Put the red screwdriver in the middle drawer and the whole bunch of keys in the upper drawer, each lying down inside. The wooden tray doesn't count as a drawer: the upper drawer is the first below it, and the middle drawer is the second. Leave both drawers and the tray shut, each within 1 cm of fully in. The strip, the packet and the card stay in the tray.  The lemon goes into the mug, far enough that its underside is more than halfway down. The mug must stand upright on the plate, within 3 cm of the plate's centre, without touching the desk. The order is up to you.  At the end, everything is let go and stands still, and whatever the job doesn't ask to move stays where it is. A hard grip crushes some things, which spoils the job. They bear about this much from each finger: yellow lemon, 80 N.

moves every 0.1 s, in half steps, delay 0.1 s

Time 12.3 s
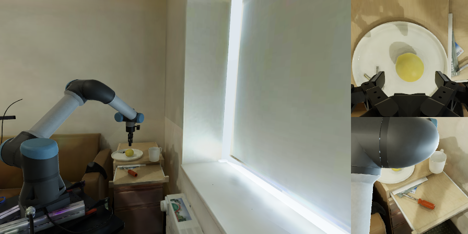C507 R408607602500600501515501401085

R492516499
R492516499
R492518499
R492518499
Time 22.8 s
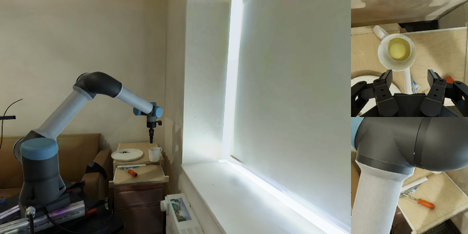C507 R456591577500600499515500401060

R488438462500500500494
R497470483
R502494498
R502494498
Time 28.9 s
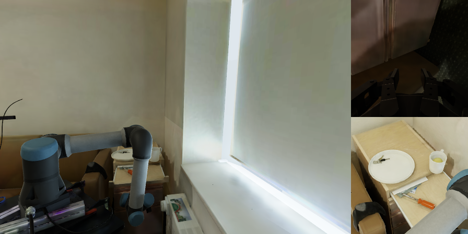C507 R427709530450568553532572438039

R502462650551520510500
R482452625549512512500
R468452594542506515500
R465458563533502511500
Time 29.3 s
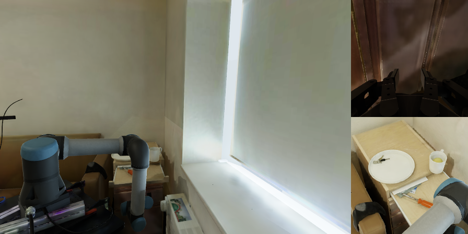C507 R428703554455547576522588458039

R474472534521498509500
R486488514510498504500
R495498503
hold
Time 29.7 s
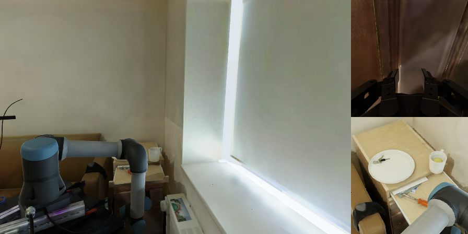C507 R424697563453532582516595472039

hold
hold
R496504512
R492506521
R491508531502502502500
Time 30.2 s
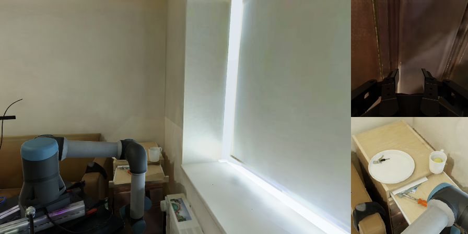C507 R423697564453532582516595472039

R494506521
R496506513
R497504508
R497506506
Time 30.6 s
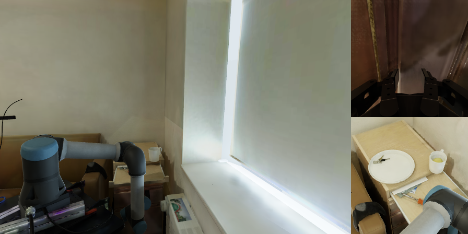C507 R422698568453531583515595473039

R499506504
R500510498
R501512496
R501512494
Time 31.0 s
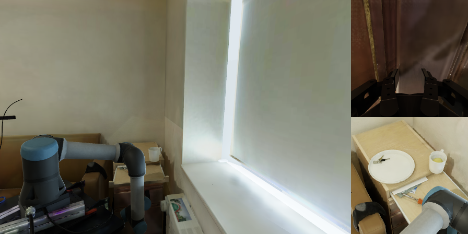C507 R422699569453531583515595473039

R499516492
R502516488
R503514484
R505514472494500499500
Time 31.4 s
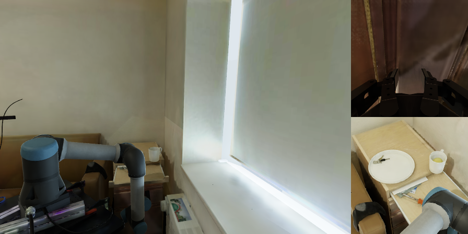C507 R422699568453530583516595475039

R506514464494500499500
R508514461492500499500
R506514463494502501500
R506514461492500501500
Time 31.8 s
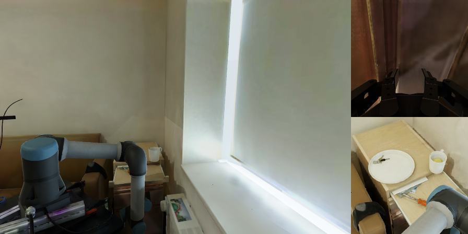C507 R424699563452531582517595474039

R508512461494500499500
R508512461492500499500
R506512463494502499500
R506512463492500499500
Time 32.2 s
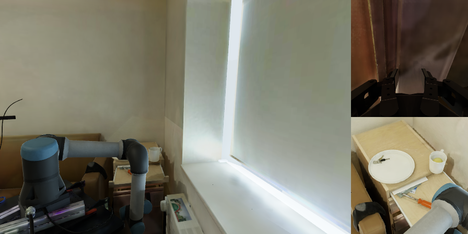C507 R425699558453532582517595473039

R508512463492500499500
R506512461492500499500
R506512461494500499500
R508510461494500499500
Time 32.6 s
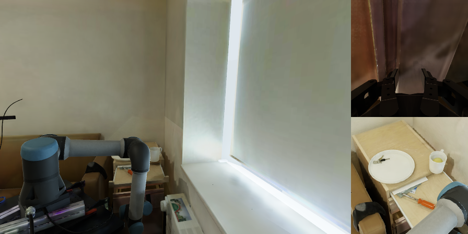C507 R426699552453534581518594471039

R506510461492500499500
R506510461492500499500
R508510463494498499500
R506510463494498499500
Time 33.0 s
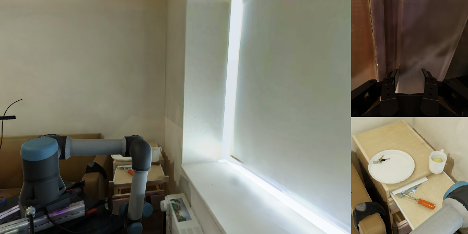C507 R428699546453536581519593470039

R506510461494500499500
R508510461492500497500
R508508461494500499500
R506508461492498499500
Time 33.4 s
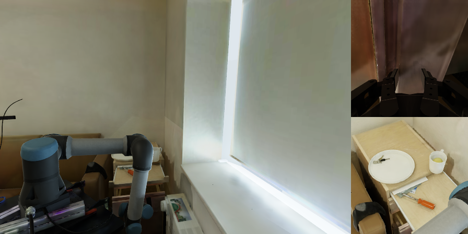C507 R429699541453537580519593469039

R509508459494498499500
R508508461494498497500
R508508463494498497500
R508508463494500497500
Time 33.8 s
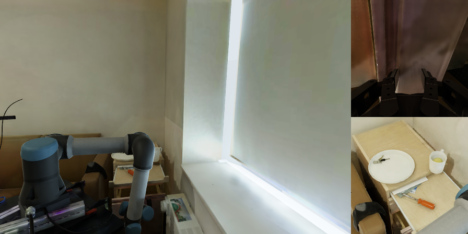C507 R431699535453539579521592467039

R506508463494498499500
R508506461494500499500
R508506461492498499500
R509506459494498497500
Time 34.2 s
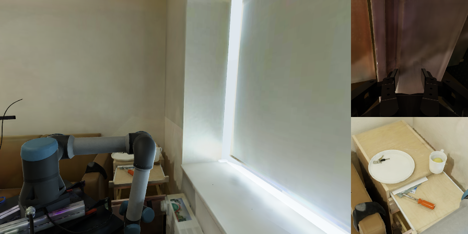C507 R432699529453540579521592466039

R508506461494498497500
R508506461
R508506463494498499500
R505498470
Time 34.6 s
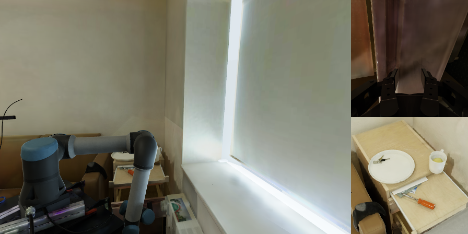C507 R434699523453542578522591464039

R504492478
R505484472
R512478465
R507468455492494499500
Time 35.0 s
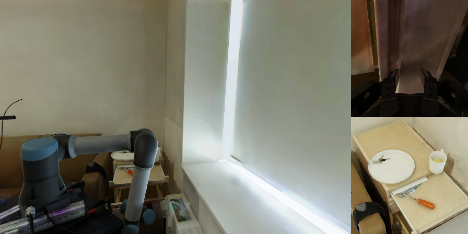C507 R434698520452543577522590463039

R502464452486486500500
R494452436478476500500
R492442424473470502500
R492434416469468501500
